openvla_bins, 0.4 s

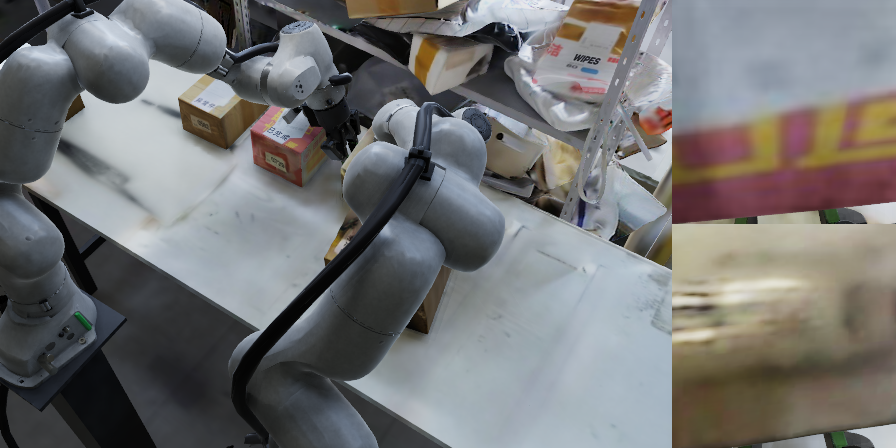R 140 -105 1580, -34 22 91, 48 -79 37, 40. L 36 -153 1607, 33 70 63, 46 -70 54, 39. Camera 1260, 0 -61 -79

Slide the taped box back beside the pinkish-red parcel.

127 133 129 126 130 130 116 125 130 131 128 131 131 114
